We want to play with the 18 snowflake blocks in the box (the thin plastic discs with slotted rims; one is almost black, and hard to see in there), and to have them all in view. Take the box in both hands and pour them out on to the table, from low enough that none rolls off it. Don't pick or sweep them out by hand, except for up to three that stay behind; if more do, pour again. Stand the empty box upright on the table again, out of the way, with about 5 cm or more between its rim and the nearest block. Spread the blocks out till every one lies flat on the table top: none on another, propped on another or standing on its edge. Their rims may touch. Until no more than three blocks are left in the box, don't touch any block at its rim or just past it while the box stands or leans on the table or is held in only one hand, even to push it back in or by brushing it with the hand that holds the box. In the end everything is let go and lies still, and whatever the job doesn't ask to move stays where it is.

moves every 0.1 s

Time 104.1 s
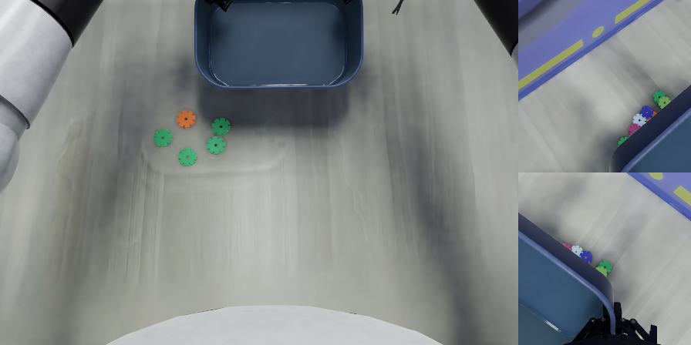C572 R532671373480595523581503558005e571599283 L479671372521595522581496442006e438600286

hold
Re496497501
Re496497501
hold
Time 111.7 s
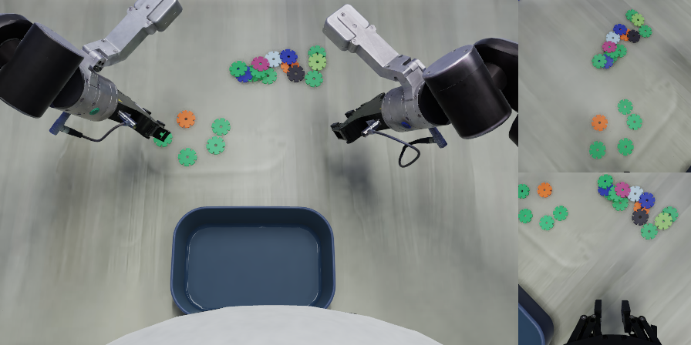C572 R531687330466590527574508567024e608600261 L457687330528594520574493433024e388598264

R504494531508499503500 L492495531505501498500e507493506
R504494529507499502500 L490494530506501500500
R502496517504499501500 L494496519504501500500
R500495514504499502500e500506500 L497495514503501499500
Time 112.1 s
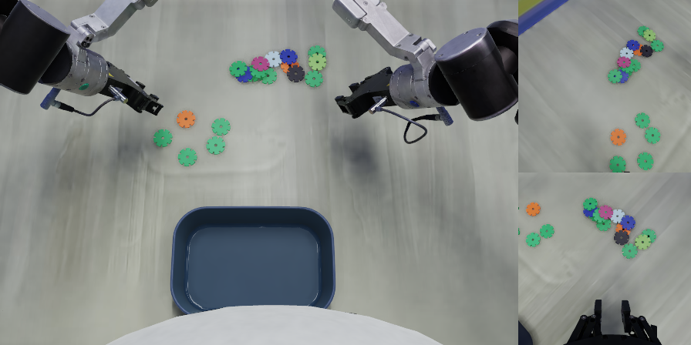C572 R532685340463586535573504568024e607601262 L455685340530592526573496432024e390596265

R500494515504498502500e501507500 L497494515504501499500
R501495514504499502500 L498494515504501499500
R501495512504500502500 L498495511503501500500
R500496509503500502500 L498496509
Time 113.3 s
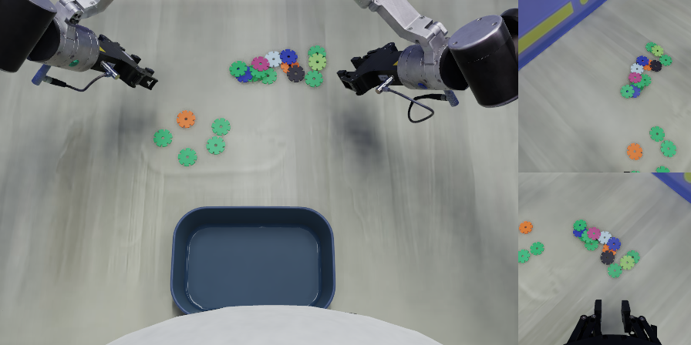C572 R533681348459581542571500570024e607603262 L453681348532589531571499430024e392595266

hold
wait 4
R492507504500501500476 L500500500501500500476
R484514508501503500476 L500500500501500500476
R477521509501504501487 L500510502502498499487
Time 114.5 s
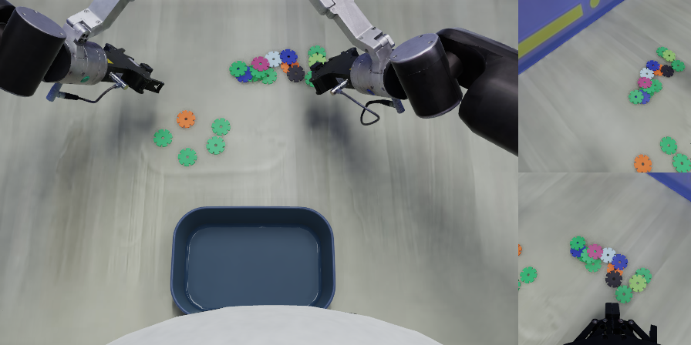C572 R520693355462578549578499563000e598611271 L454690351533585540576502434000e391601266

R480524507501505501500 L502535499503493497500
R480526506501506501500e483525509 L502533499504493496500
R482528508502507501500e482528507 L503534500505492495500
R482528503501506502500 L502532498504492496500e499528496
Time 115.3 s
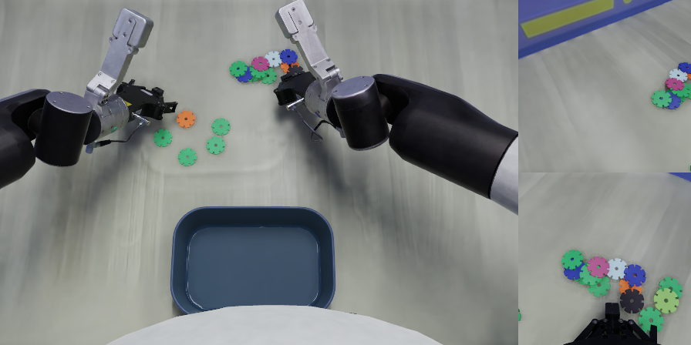C572 R510711359468574559588500548000e586626275 L455711352531575558588501452000e390618264

R498513500 L500513498501498498500
R498510500 L500511499
R500509500 L500509499
R500506500 L500506499
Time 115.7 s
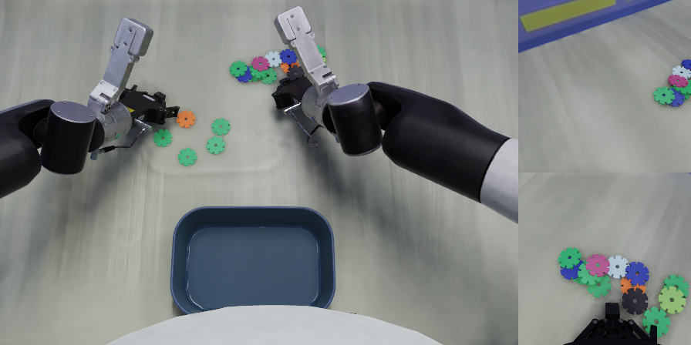C572 R510714359469574560589500547000e585628275 L455714352532574559588500453000e391620264

R500506500 L499506499
R500507500 L500507499
R500509499 L500509499
R500507499 L500508498
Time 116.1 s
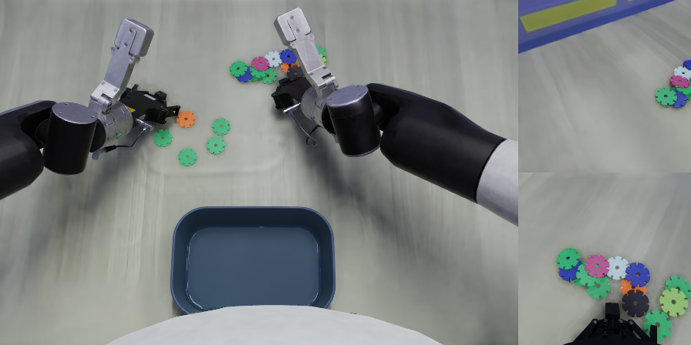C572 R509715360468573560589500547000e584629275 L455715353532573560588500453000e392621265

R501507497 L499508496
R501507496 L498508495
R501507496 L498508494
R501507496 L498508494
R501507496 L498508494
R501507496 L498508494
R501507496 L498508494
R501507496 L498508494
R501496498 L498491494
R501486500 L498474494
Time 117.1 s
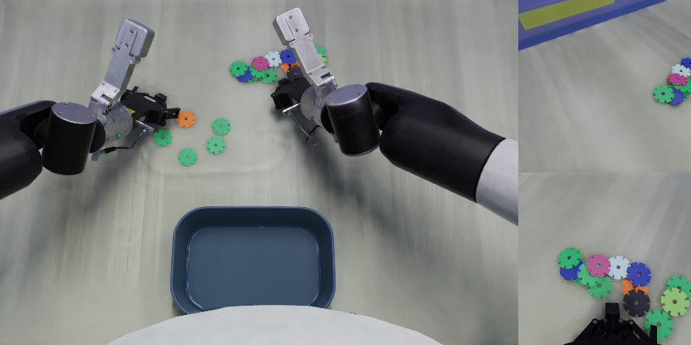C572 R509715360469574559588500547000e583628276 L455713351532575559588500452000e391620264

R497488516 L499476500
R493494533 L500489503
R493499523
R497502510
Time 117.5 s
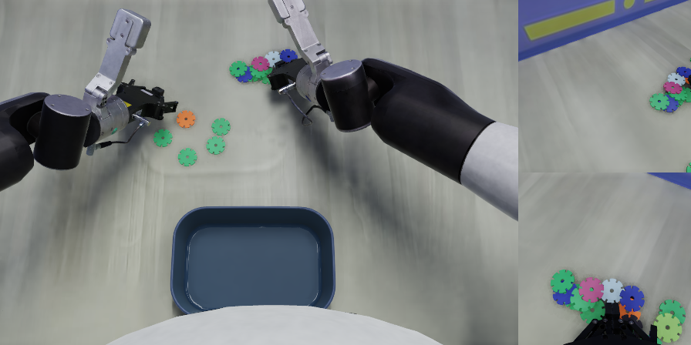C572 R508713368469574559588500547000e579628278 L455709352532574559588500453000e389618264

R501507504
R502507505
R503505506
R505502510
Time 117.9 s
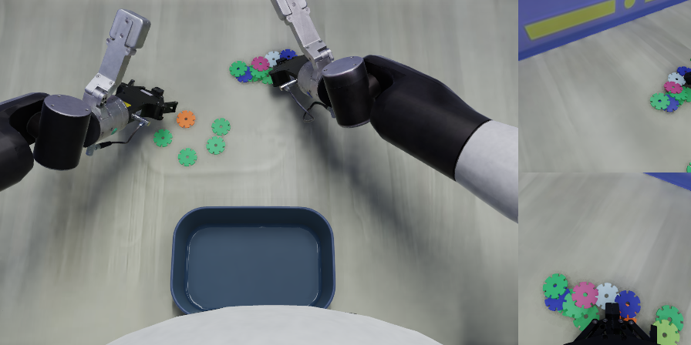C572 R509715370468574559588500547000e577629278 L455709352532574559588500453000e389618263

R506501511
R506500511
R506500511
R505503509
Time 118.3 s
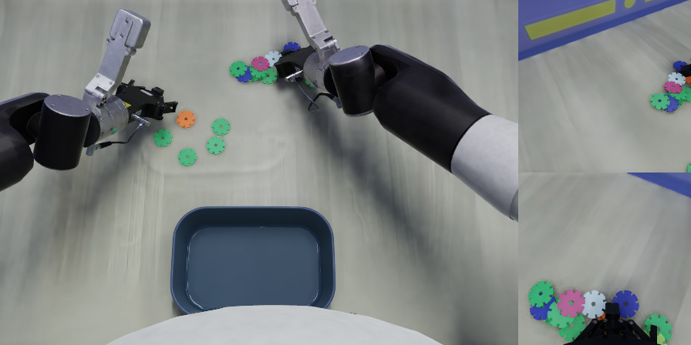C572 R511715375468574559588500547000e575629279 L455709352532574559588500453000e389618263

R503506506
R503505506
R505505507
R507505509e493507500
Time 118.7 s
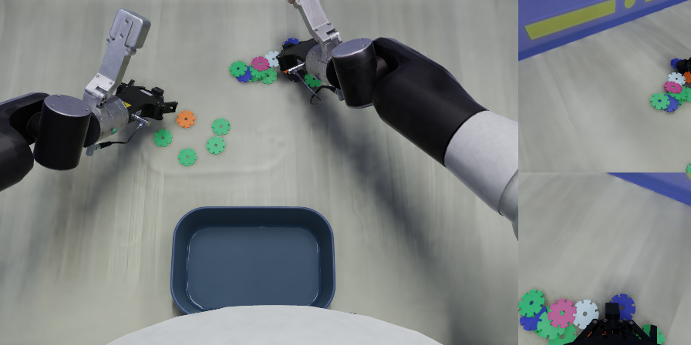C572 R512715378468573560588500547000e572629280 L455709352532574559588500453000e389618263

R509505510e491507500
R509505510
R509505510
R508495507
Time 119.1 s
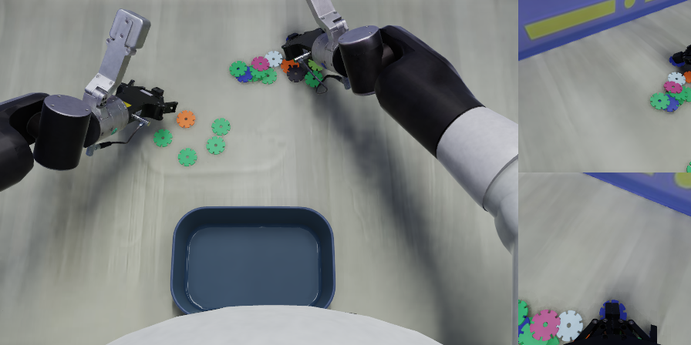C572 R514715383468574560588500547000e569630280 L455709352532574559588500453000e389618263

R506484505
R503485495497500498500
R499491484495500497500
R497501478493500496500
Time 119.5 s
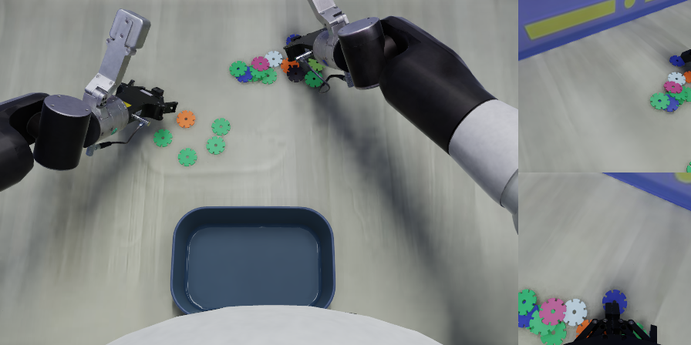C572 R515712378471579555588500547000e572627280 L455709352532574559588500453000e389618263

R497505479493500496500
R498507487497500498500
R500507495e502508497
R502507493
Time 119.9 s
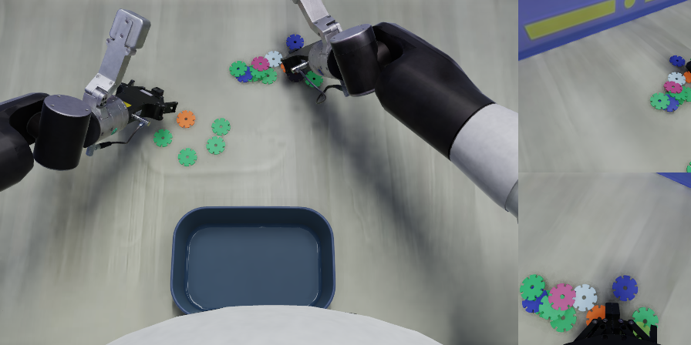C572 R514714373473581552588499547000e574628280 L455709352532574559588500453000e389618263

R500505487
R500501485
R501500484
R501503489
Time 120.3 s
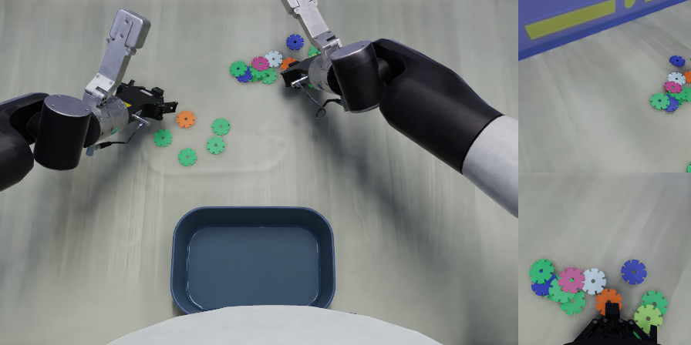C572 R514715368473581552588499547000e579629278 L455709352532574559588500453000e389618263

R501507493
R500507492
R500508488
R501508484
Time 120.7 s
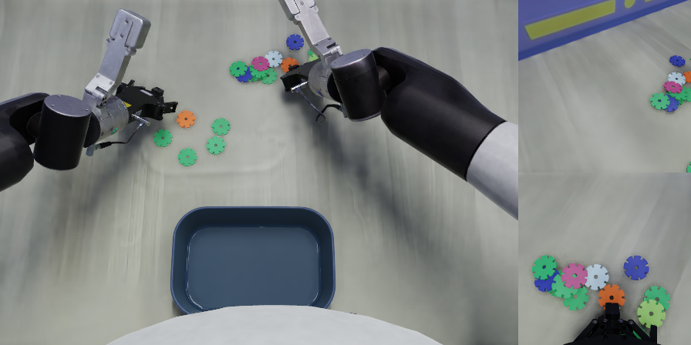C572 R514715366473580553589499546000e581629277 L455709352532574559588500453000e389618263

R501508481
R501508479
R501508479
R501496482 L510499503
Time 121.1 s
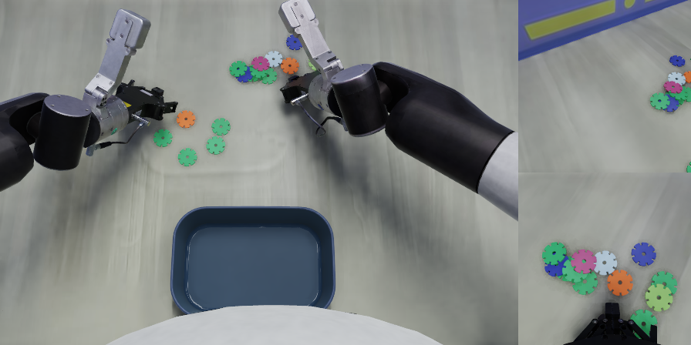C572 R514715360473581553589499547000e585629275 L455709352531574559588500453000e390618264

R502484486 L521497506
R506474493499495500500e518491493 L532497508
R509469498501490500500e520487492 L536498509
R511476499501491500500 L531500508e518512511
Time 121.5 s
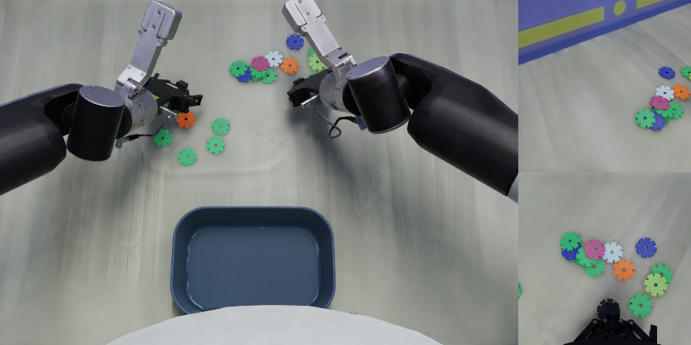C572 R516706356468581548584500555000e592625272 L467708355531574559588500453000e396620269

R514475497501493500500 L530500508e519513510
R518472493500493500500 L532501508
R518473495501494500500 L531500507
R519473496501495500500 L531501508
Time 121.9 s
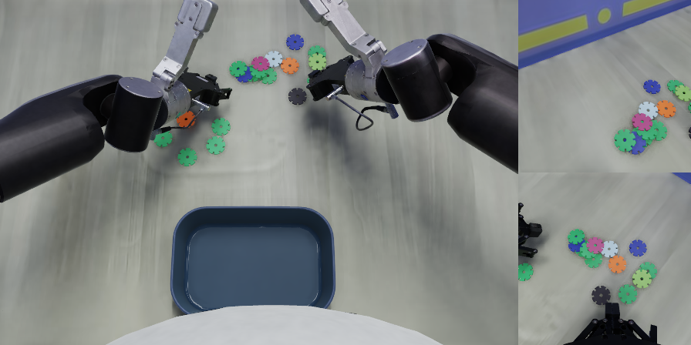C572 R522696353463581545577501563000e599619269 L479708358531574559588500453000e405624274

R521473493500495499500 L532501509
R520474495501496499500 L531500507
R519474494501496500500 L531501508
R521473492500495500500e517491484 L533503509
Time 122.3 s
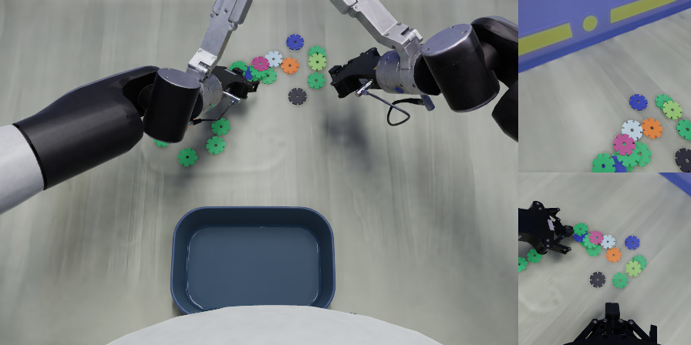C572 R529686349459581542572500569000e606613264 L491709362531574559588500453000e415626278

R520475495500496500500e514493485 L531502507e527512505
R510486499 L530505507e529514504
R503495501 L532509508
L529508506
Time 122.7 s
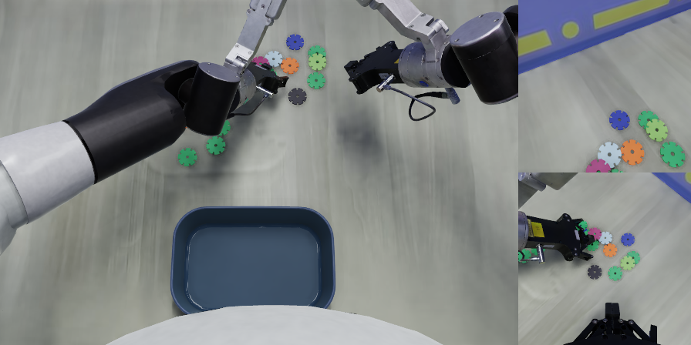C572 R533681349458581541571501571000e609612260 L503711365531574559588500453000e426630280

L514507504
L502509503
L496507505
L495503506
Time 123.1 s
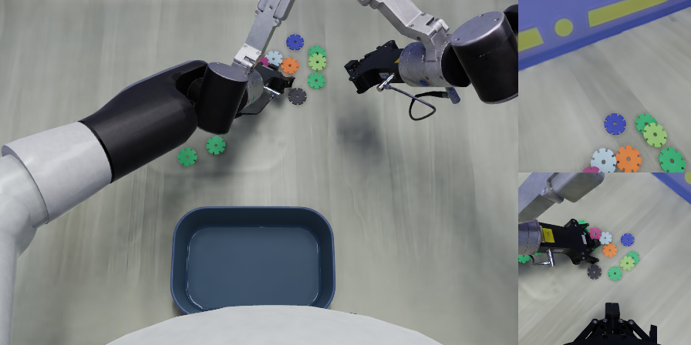C572 R533681349458581541571500571000e609612260 L504714366532574559588499453000e430632280

L492500509
L490500511
L489500511
L489500511
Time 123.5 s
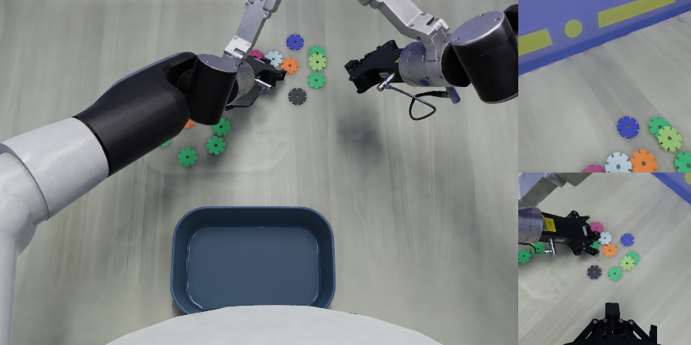C572 R533681349458581541571500571000e609612260 L501714370532574559588499453000e430631280

L492504508
L495508506
L495507506
L492505507
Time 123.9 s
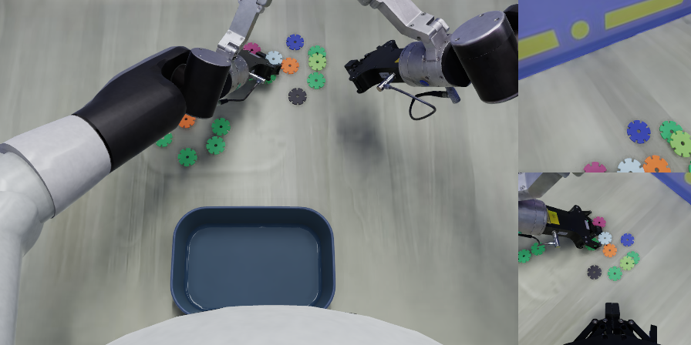C572 R533681349458581541571500571000e609612260 L499715373533574559588499453000e432632280

L487505509
L484504511
L482505512
L484505511
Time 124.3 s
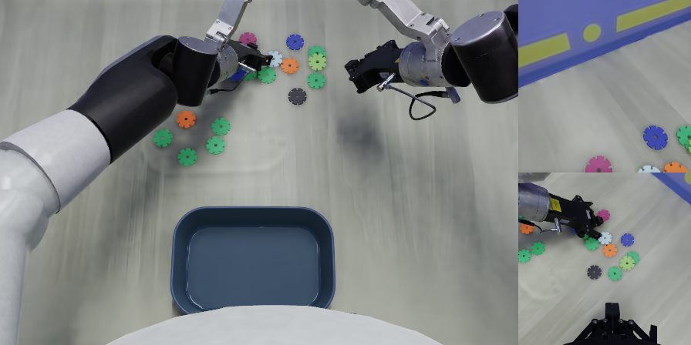C572 R533681349458581541571500571000e609612260 L495715378533573559588499453000e433631280

L488504506
L492500502
L494497500
L494495501e494501499
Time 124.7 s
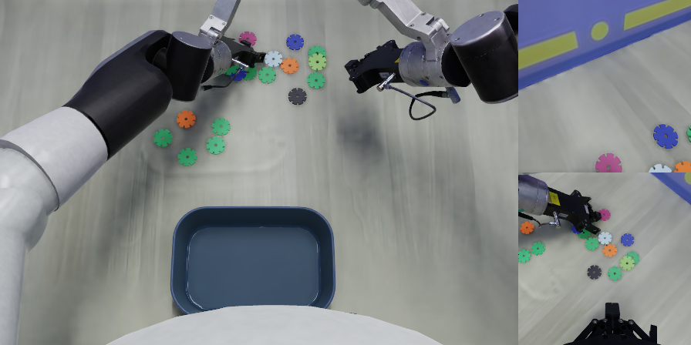C572 R533681349458581541571500571000e609612260 L492715379532574559588500453000e433631281

L497492502e495501499
L499492502
L499493502
L499492503
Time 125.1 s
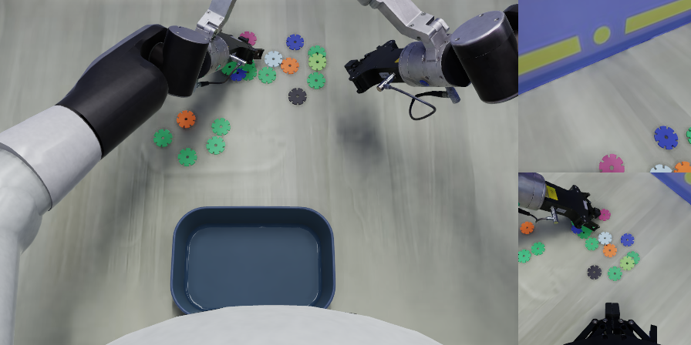C572 R533681349458581541571500571000e609612260 L491712379532574559588500453000e431631280

L500494502
L500497501
L500498501
L500498501
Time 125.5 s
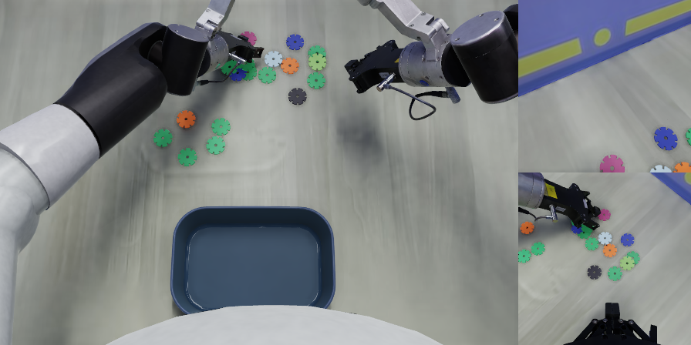C572 R533681349458581541571500571000e609612260 L491712379532574559588500453000e431630281

L500498501
L500498502
L500498501
hold
hold
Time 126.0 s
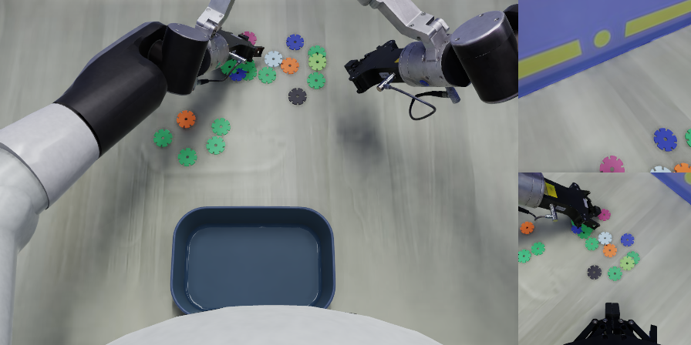C572 R533681349458581541571500571000e609612260 L491711380532574559588500453000e430630281

hold
L506499487
L512497473
L515498467
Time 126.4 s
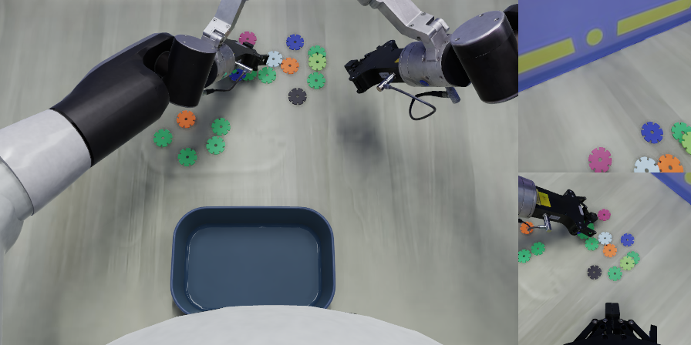C572 R533681349458581541571500571000e609612260 L494710373531574560588501453000e426630280

L514502467
L515506466
L515508467
L509510482
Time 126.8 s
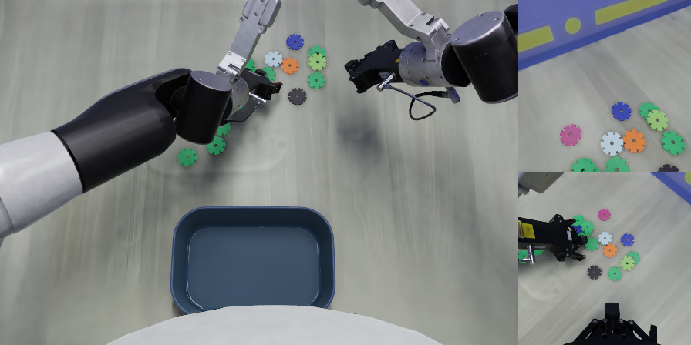C572 R533681349458581541571500571000e609612260 L499712361531574559588500453000e421633277

L502511497e503510496
L499508505e506508498
L500505506
L500502510
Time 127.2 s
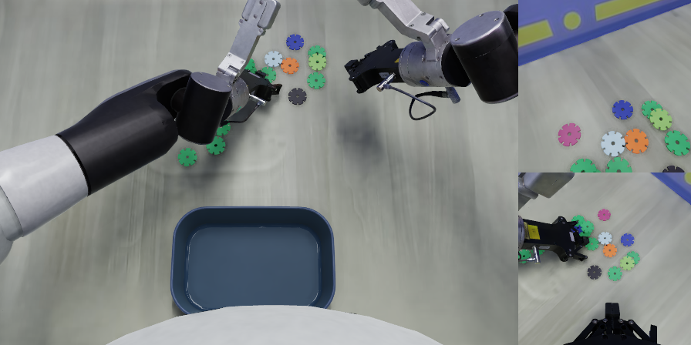C572 R533681349458581541571500571000e609612260 L499714363532574559588500453000e423635277

L499500513
L498499514
L498500514
L499505510
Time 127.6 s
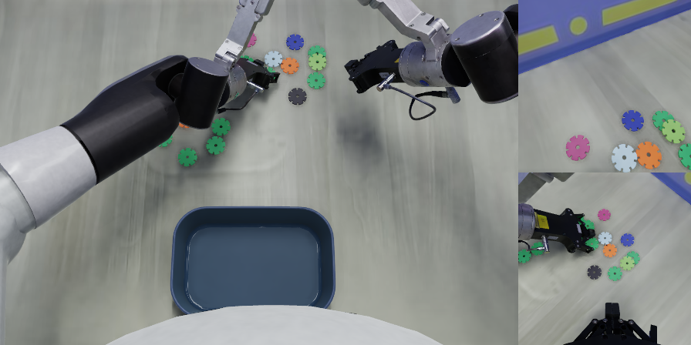C572 R533681349458581541571500571000e609612260 L498714369532574559588500453000e426634278

L500508505
L500507506
L499506508
L497504512
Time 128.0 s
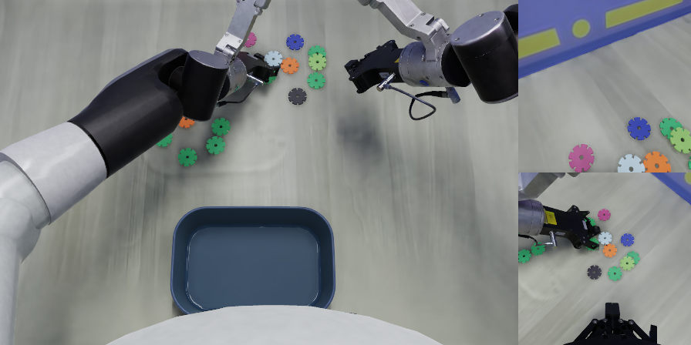C572 R533681349458581541571500571000e609612260 L498715373532574560588499453000e430634279

L496504513
L500500500500500500500
L500500500
hold
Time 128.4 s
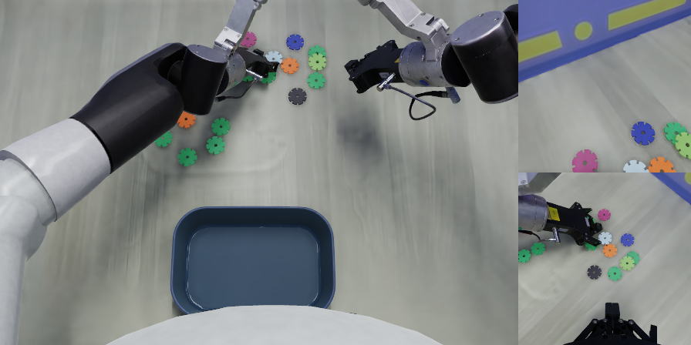C572 R533681349458581541571500571000e609612260 L498715374532574559588499453000e431634279

L499502501
hold
L499493498498504502500
L496485496495507503500
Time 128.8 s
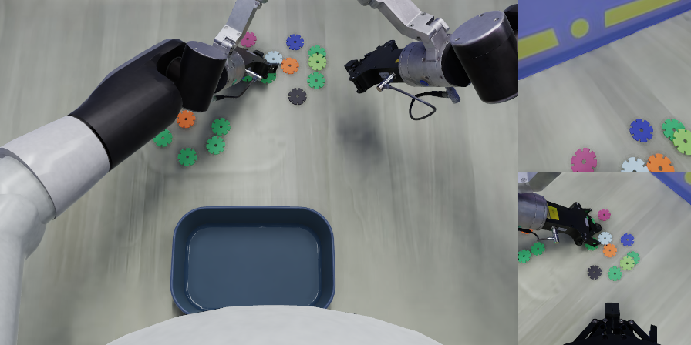C572 R533681349458581541571500571000e609612260 L498714373533576556586499450000e430632280

L485476495495507504500
L478473491496507504500
L479477492497505503500
L477479491497504503500
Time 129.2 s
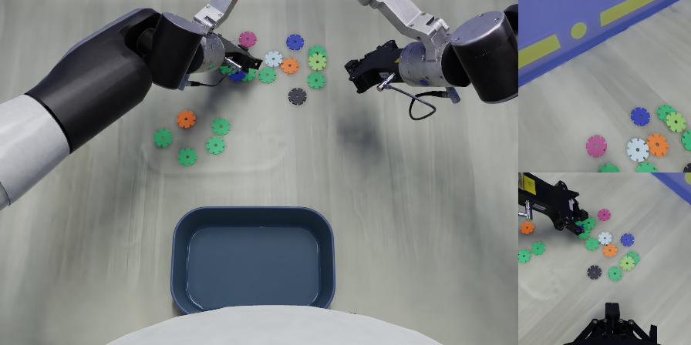C572 R533681349458581541571500571000e609612260 L490705369534581548582500442000e421624280

L475480486497505503500
L476481489498504503500
L476482489498504502500
L474482486497504502500
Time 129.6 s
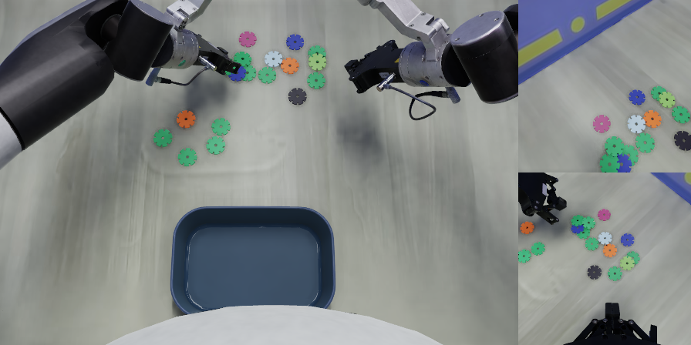C572 R533681349458581541571500571000e609612260 L481698364534584542578500437000e411618278

L473484489498503503500e476491491
L475483488499503502500e477492489
L475483485498503501500
L475485488498502502500
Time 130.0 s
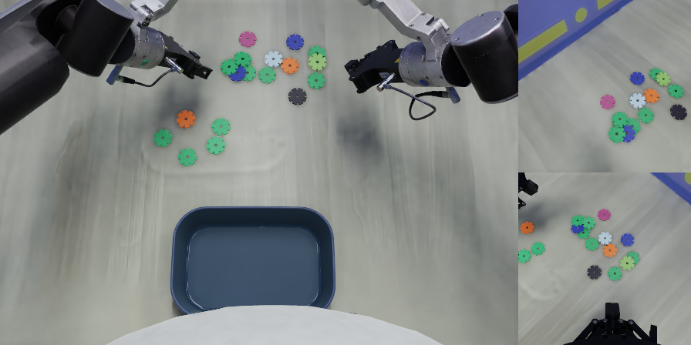C572 R533681349458581541571500571000e609612260 L471691358533586538575500434000e402614274

L475484488498502502500
L475485486498503501500
L475486489499502501500
L484492493
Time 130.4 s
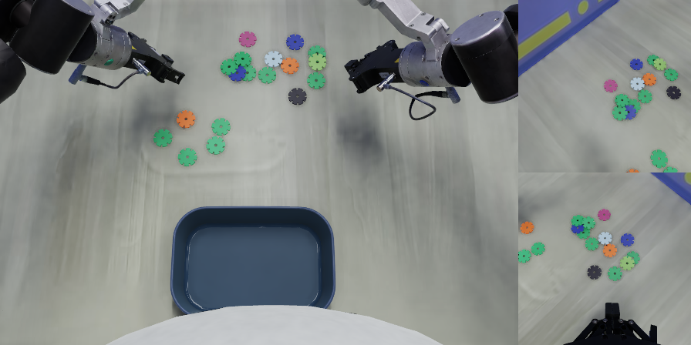C572 R533681349458581541571500571000e609612260 L462686353533588535573500431000e395609270

L488493494499501501500
L488493492
L487492494500501501500
L490495495
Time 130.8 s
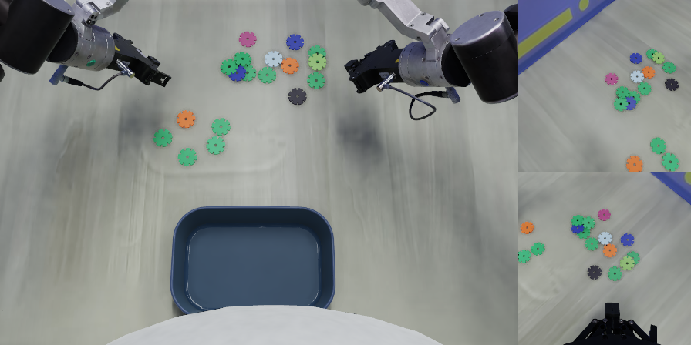C572 R533681349458581541571500571000e609612260 L457683351533588533571500430000e391607267

L492496496499501501500
L493496496
L493496497
L493497496e496490497
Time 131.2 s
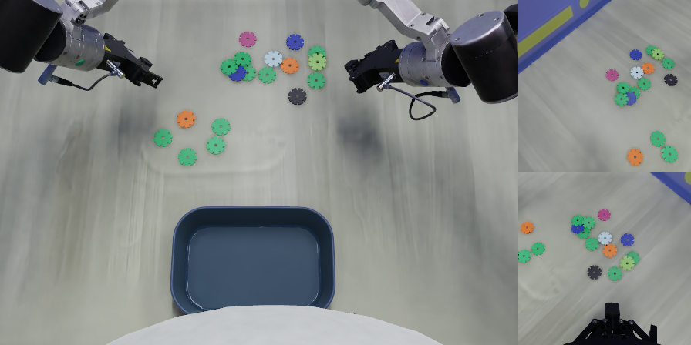C572 R533681349458581541571500571000e609612260 L455682349533589532571499429000e390605266

L493497496500501501500e497489497
L494496498
L498498499
hold
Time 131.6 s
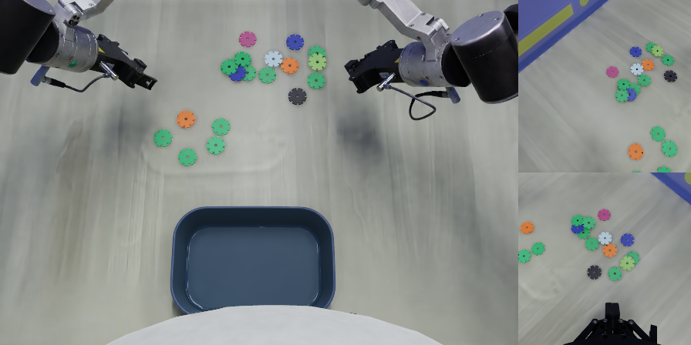C572 R533681349458581541571500571000e608612261 L453681349532589532570500429000e389603265

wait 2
R493508507501502500500
R486515515501503500500
R480522517500504500500
R479523520500505500500
